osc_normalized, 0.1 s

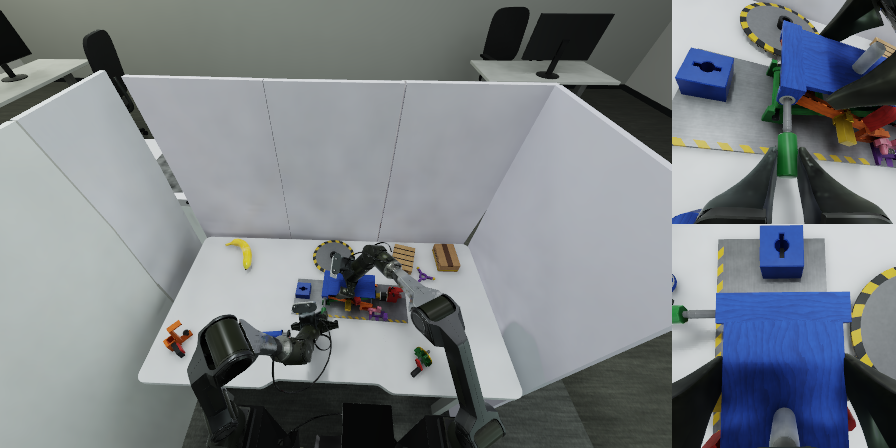R 412 32 85, 2 47 -89, 100 -2 1, 91. L 300 88 73, 75 -21 -62, -2 -96 29, 16. Camera -95 19 944, 68 4 -73, 5 -100 0

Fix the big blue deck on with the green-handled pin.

[0.000, 0.000, 0.000, 0.000, 0.000, 0.000, -0.59, 0.014, 0.000, 0.003, 0.000, 0.000, 0.000, 1.00]
